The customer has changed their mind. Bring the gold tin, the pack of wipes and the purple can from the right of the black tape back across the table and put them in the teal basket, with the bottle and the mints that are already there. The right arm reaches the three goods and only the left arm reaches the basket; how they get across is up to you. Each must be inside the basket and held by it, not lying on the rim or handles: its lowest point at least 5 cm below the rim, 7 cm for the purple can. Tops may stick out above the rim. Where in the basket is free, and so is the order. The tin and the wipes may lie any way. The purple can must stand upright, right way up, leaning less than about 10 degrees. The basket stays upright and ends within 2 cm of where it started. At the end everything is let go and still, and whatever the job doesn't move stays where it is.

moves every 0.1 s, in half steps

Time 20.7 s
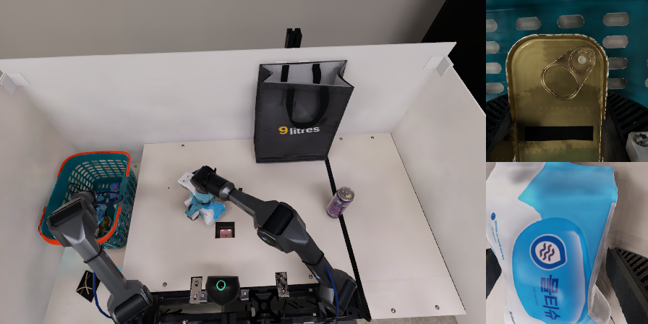C557 R460735353488599509561501580084 L348771348478598497501503600053

R504504501 L498506503
R503504499 L497506501
R503504499 L497506501
R503504499 L500504500
R503504499 L501504498
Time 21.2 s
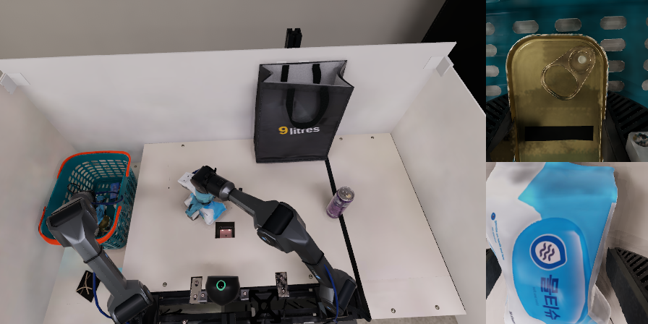C557 R460735353488599509561500579084 L347771349477597499501502600053

R503504499 L501504498
R503504499 L501504498
R503504499 L501504498
R503504499 L501504498
R503504499 L501504498
R503504499 L501504498
R501504498
R503504499499500497514 L501502498498500499514
R503502499499500497512 L501502498498500499514
R501504498498500499510 L501502498500500500512
R499494497 L499494502
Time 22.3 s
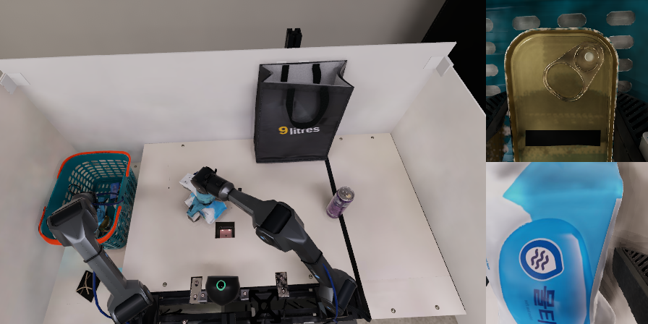C557 R462738354490599508561500579094 L348773348478598498501502600066

R494480494 L498490503
R493480493 L499490502
R492480494 L500490500
R493458496504500508500 L500466500
R493440496508500510500 L500442500
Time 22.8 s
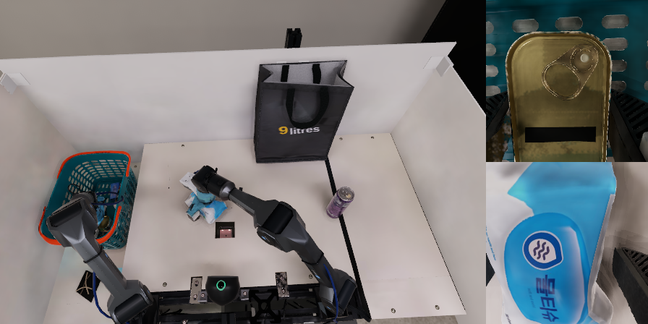C557 R462735354489599509561500579094 L347771349477597499501501600066

R497408498512500515500 L500398500
R497388501514500519500 L504368498497502501500
R533380498513506516500 L507344497
R569382494511512512500 L504330501501500503500
R606396490507518507500 L511326502504502501500
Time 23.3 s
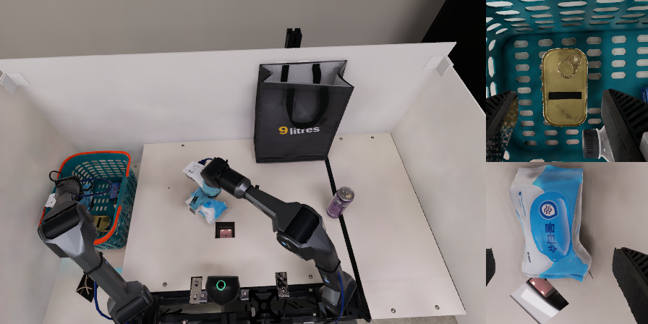C557 R468712352480597517564500577094 L346742349474597499501501600066

R630410494507524504500 L519326503506504499500
R643420493508528503500 L560346504505508496529
R648426492509528504500 L596364507505512496529
R652436489510528507500 L641408509502516494517
R655444489510528507500 L667446509500520493500
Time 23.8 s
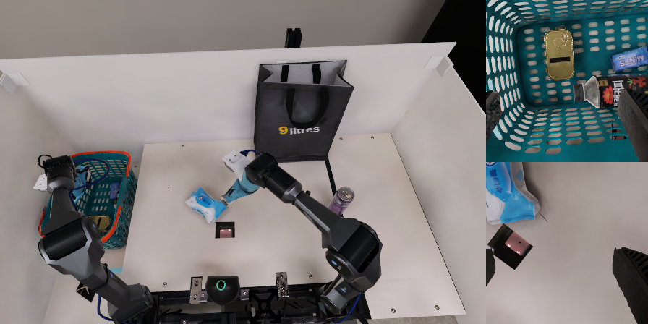C557 R499694349481595526578499563094 L360713350473596505508497600094

R658458488510528507500 L681482507497524491500
R655468489510528507500 L685500502497526491500
R656478487510528507500 L683504501497528493500
R655486489510528507500 L683502501499530494500
R655494489510532507500 L682502502501532496500
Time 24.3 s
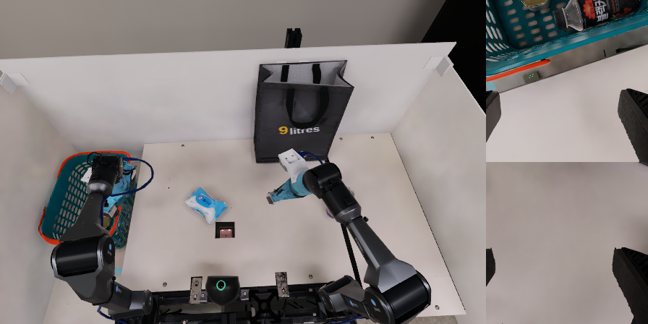C557 R534688346485592535590498543094 L397711352478597510529497596094

R655498489511536505500 L679502500501534496500
R655504489511540505500 L677502499502534497500
R654508491509540504500 L675502498502534497500
R645512492508538503500 L675502498504532498500
R637514494508536503500 L673502498504530498500
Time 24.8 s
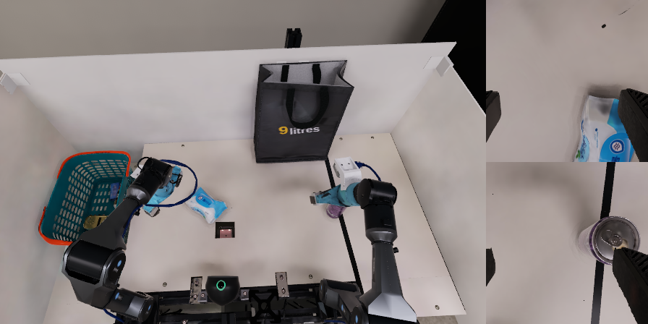C557 R567690342495591542599500514094 L433712352484597518551493586094

R607512500506528502500 L665502503505526496500
R581508502506520502500 L656502504505524496500
R543504508504510501500 L621502502504516498500
R518506510 L594502501504512498500
R505506511 L552502501501506498500
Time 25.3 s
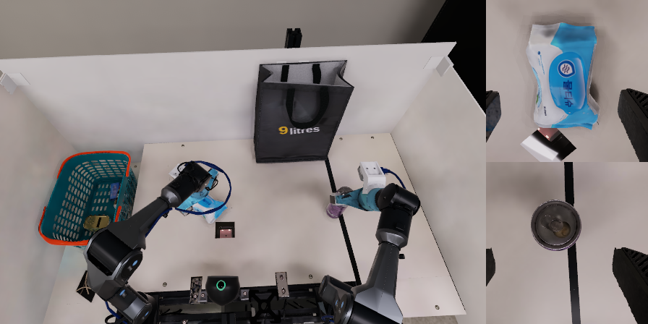C557 R580691340500590544600499502094 L460712353489597523562488577094

R502506511 L523500501
R502506511 L511500502
R501506513 L507502500
R502504508 L507502500
R501502506 L507502500
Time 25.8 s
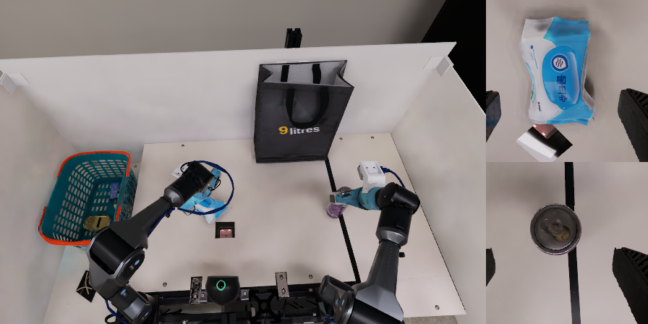C557 R580692341499590544600500502094 L461712353490597524563488577094

L506502499
hold
hold
hold
hold
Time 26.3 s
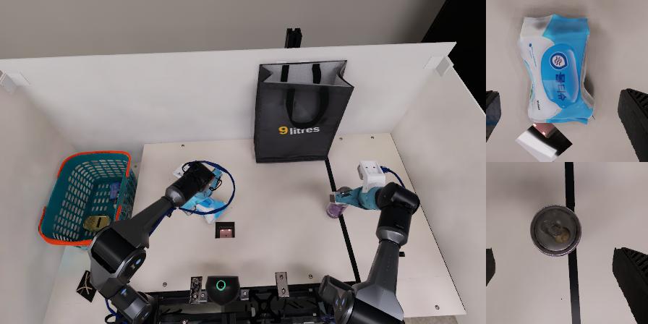C557 R580692342499590544600500502094 L462712353489597523563488577094

hold
R499524509 L509520501497500505500
R500546517 L519540503493498507500
R500570529 L512566508489498509500
R499578538 L498580511487496513500
R498570539 L487580513490496510500
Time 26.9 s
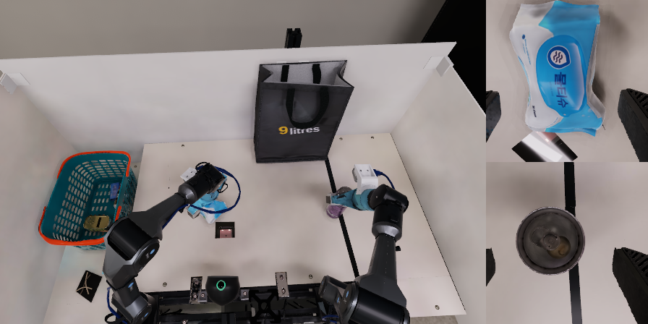C557 R580703346499590543600501501094 L463723353483597515562499578094

R499560538 L484574516494496506500
R498532525 L485564519498498503500
R498512513 L483560515
R498500506 L484540509
L488522507
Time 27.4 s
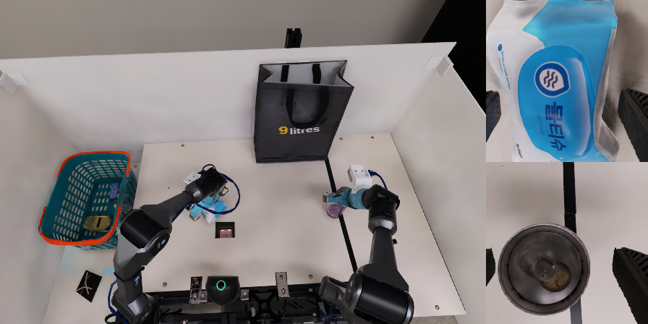C557 R580709349499590544600500501094 L462734355480597513562502578094

L492510504
L492506504
L491506503
L492506502
L493504503
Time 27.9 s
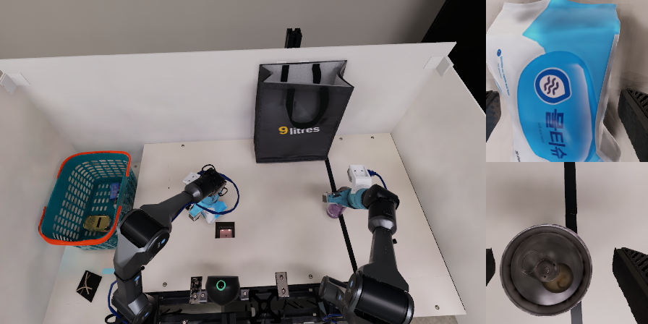C557 R580709349499590544600500502094 L461735355480597513562502579094

L497502501
hold
hold
hold
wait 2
R500500500501500498460 L500500500500498500460
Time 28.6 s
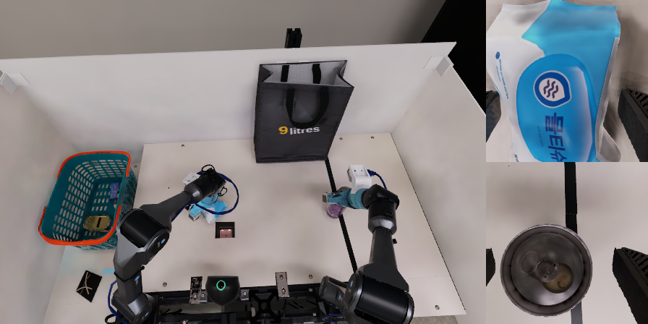C557 R580709349499590544600500502088 L461735355480597513562502579091

R500500500500500500460 L500500500500498500460
R500500500500500500460 L500500500500500500460
R499500497500502500460 L500500500500500500460
R499500497500502500460 L500500500500500500460
R499500497500502500460 L500500500500500500460
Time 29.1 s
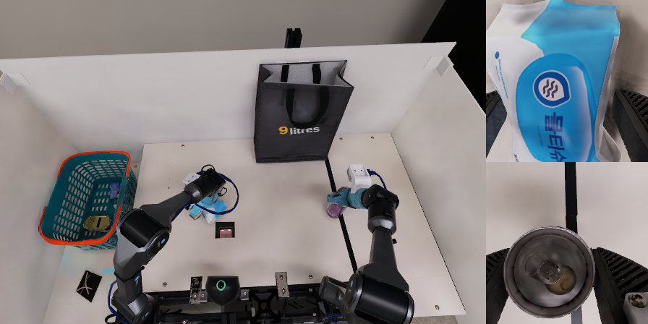C557 R580709350499589545600500502056 L461735355480597513561502579085

R501500498500500500460
R498478499 L497474501
R495454497 L494450501
R460436499497490501490 L462418499501508498490
R423426503497480501490 L431390499502512494490
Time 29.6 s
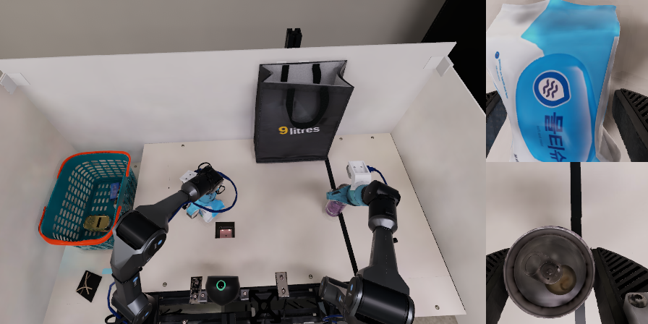C557 R576703350497590544600500505056 L457729355480597514562502578085

R380444503494470501490 L394386496503516492490
R355462501493464500490 L369398491502518494490
R341478499491462499490 L354414483502520497490
R339486502491462499490 L351422484504520498490
R340492505491466496490 L350430486504518501490
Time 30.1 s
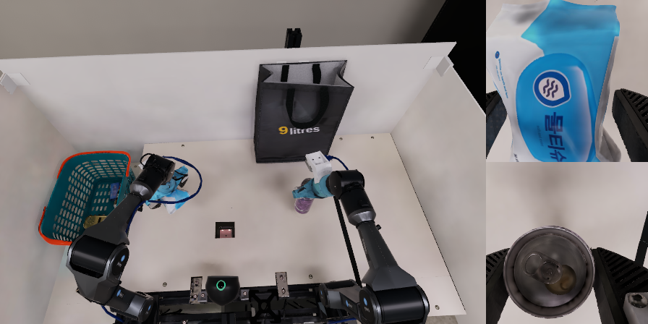C557 R545697351486592537595501532056 L429710355485597518570498572084

R341496506492470494490 L352438487506516502490
R341496506494474494490 L349450487505514503490
R341494506496478495490 L348460486502512504490
R340494508499484494490 L345476490499512502490
R342494509501488496490 L343482493499514502490
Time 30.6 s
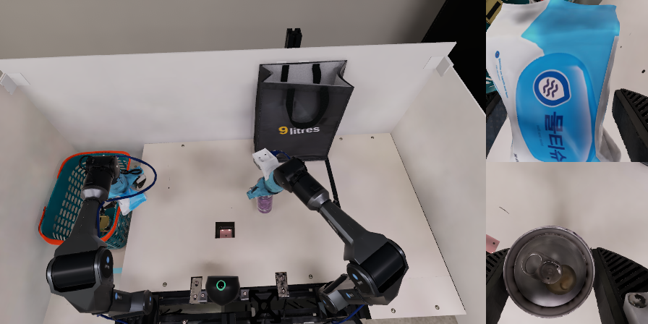C557 R510697352482593531587500550056 L394704352484597518574500567084

R342494509504494498490 L344496498498516499490
R344494510506498499490 L345512501497518498490
R342496509509502501490 L348528503498520496490
R344498510511506505490 L350538505499522497490
R355510511510510507490 L367564507504522498490
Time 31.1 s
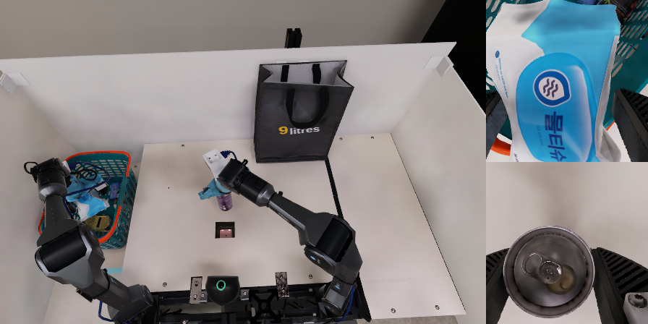C557 R475697353480591535586499552056 L362712348489599513580501560084

R368522510510512507490 L378586512507522500490
R414542509507512504490 L414614517509518501490
R454556507504510501490 L441632520511514502490
R483552508503506499490 L471640521511508502490
R497548512 L489644519509504504490
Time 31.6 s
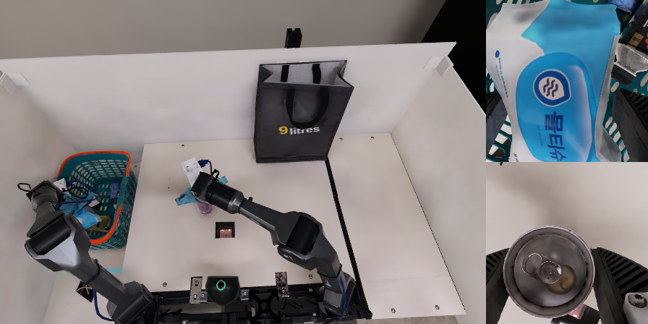C557 R460707353480590538588499547056 L348740347492599515585499552084

R500528510 L496620517509502504490
R500514507 L495594518508500506490
R503506507 L492562519508500506490
R504506505 L491544520508500506490
R505506503 L494520520508500503490
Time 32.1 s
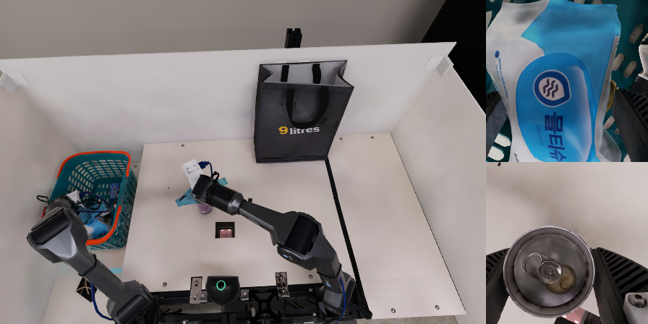C557 R459709354480590539588500547056 L347758347490598517585500552084

R505506503 L498506518506500502490
R505506503 L503504509
R505506503 L504504508
R503506502 L504504508
R504506501 L504504508
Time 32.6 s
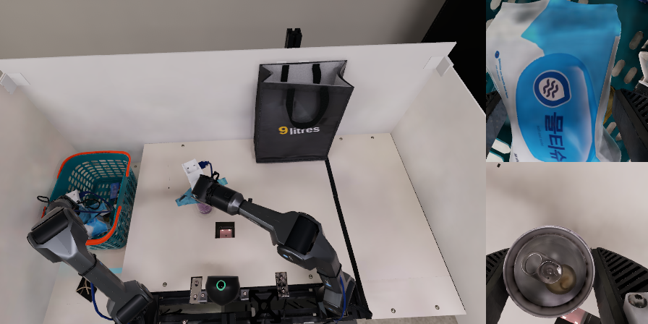C557 R459709354480589540588499547056 L347758348489598518585500552084

R503504499 L504504508
R503504499 L504502505
R503504499 L503502502
R503504499 L503502502
R503504499 L503502502
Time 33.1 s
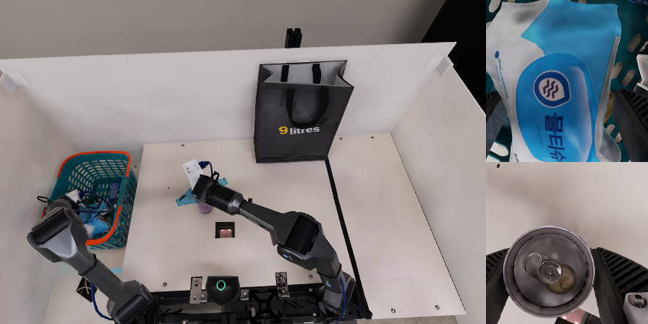C557 R460709354480589540589499546056 L347758349489598519585499552084

R503504499
R503504499
R503504499
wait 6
R502502501500500500524 L501500498500500500514
R502502501500500500524 L501500498500500500511
R502502501500500500520 L501500498500500500510
R493486503
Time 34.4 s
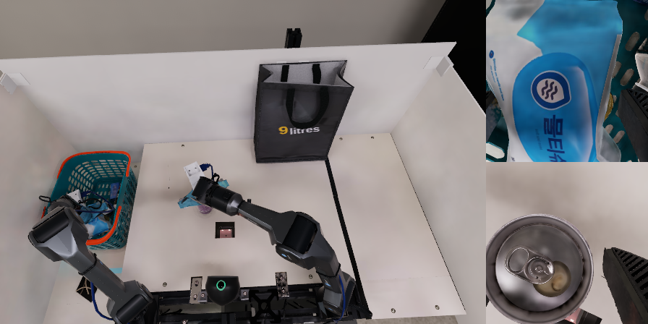C557 R461713354483591538589497546079 L348759349490598518586499552094

R491474503503500507500 L496494499
R491474503503500507500 L496494499
R491478503503500507500 L497494498
R494460501502500504517 L497470498
R496442499501500503517 L496446499
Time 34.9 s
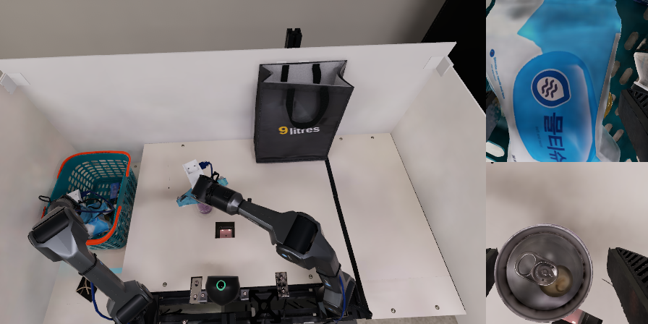C557 R460709355481590540589498546090 L348758349491598518586498552095

R504406498506494506510 L496400499
R512380493508490510500 L493364500
R545376487509484511500 L501334503
R574382483509482511500 L510322500501502503500
R613424475507484504500 L546334497501506503500
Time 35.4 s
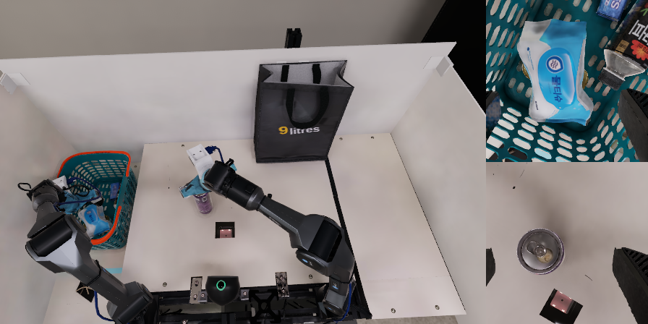C557 R468685353472585544585501553094 L350731350491598520586497551095

R637460469503488499500 L577348494501510503500
R646492466503494499500 L613376494502516504500
R649506466 L633396493505520503500
R648510467506504506500 L647418490507524504500
R647510469507506507500 L653434488508526506500
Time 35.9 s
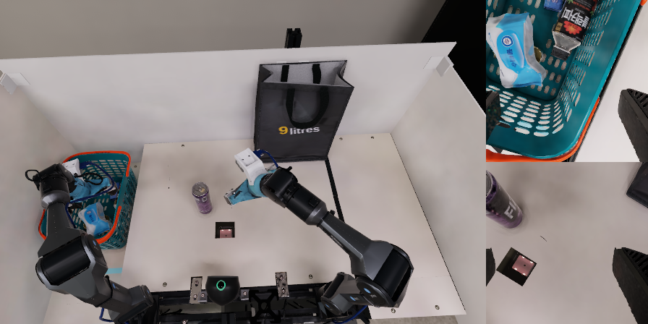C557 R501682347471584545584499554094 L375707350493597525592497539095

R636508471510510510500 L656444487510528507500
R624506473513512509500 L655450489512530508500
R593504481513512509500 L655456489512530508500
R568504485512510508500 L656462490513532509500
R533504494506506506500 L658468491514534507500
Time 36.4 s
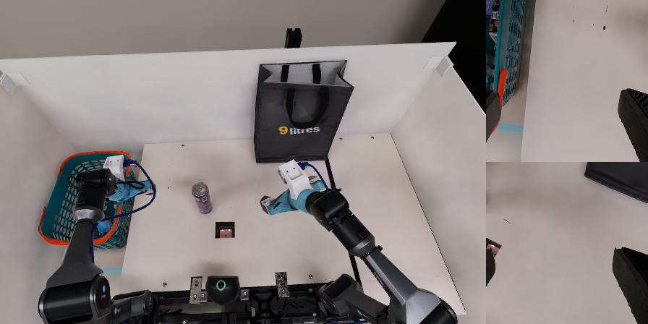C557 R525682342472579554588499547094 L411697348497594534599498515095

R510504500 L657470493515534506500
R496504502 L658472496517532504500
R494504501 L657474500519532503500
R493504500 L650478503519528501500
R493504500 L644480505520524499500
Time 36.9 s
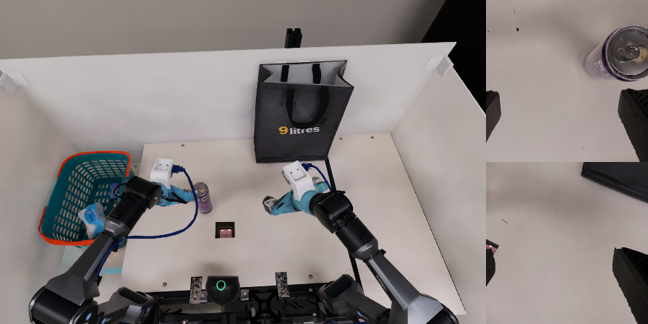C557 R526683342472579555589499546094 L444694345505591541599500489095

R494502501 L611482510516516498500
R496502499 L586482515514510497500
L546484517511504498500
L522486517510502500500
L508488517507500500500
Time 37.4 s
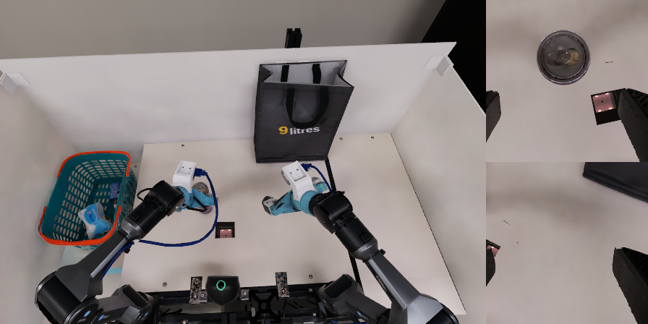C557 R525683342471578555589500546094 L457693344508589544598500482095

L505488518507500500500
L503488517507500500500
L503486517507500500500
L503488514506500499500
L503492509
